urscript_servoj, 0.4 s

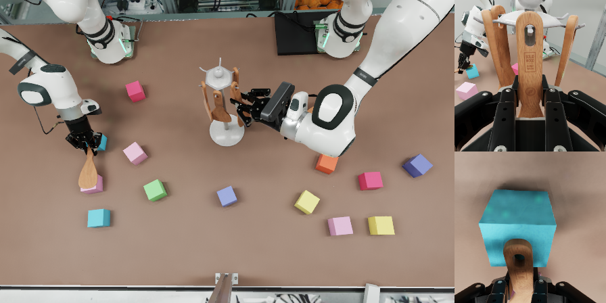R joints -84 51 66 -144 -132 150 -92, 510 -536 57, 56 2 -83, -3 100 0, 27. L joints 14 33 -46 -104 -55 105 122, 429 52 329, -55 -80 -22, -83 56 1, 27. Camera 849 48 1079, -31 -3 -95, 0 100 -3
servoj([-1.4711, 0.8827, 1.1565, -2.5101, -2.3026, 2.6148, -1.6056]) # right
rq_move(178) # right
servoj([0.2413, 0.5743, -0.8064, -1.8168, -0.9662, 1.8350, 2.1242]) # left
rq_move(177) # left

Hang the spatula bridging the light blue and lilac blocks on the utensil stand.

rq_move(255) # right
servoj([0.2453, 0.5813, -0.8123, -1.8228, -0.9762, 1.8416, 2.1361]) # left
rq_move(254) # left
